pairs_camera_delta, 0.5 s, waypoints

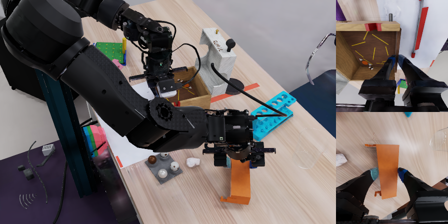R 183 134 864, 22 51 83, 97 -4 -23, 47. L -26 -48 995, -1 69 73, -96 21 -21, 6. Camera 771, 0 -69 -73

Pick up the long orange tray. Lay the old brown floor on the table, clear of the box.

R: position x=+1 y=-8 z=-4 rotation rx=+1.9 ry=+0.3 rz=-0.3 grip=-44 | L: position x=-12 y=-55 z=-42 rotation rx=+0.1 ry=+0.6 rz=-0.4 grip=-6
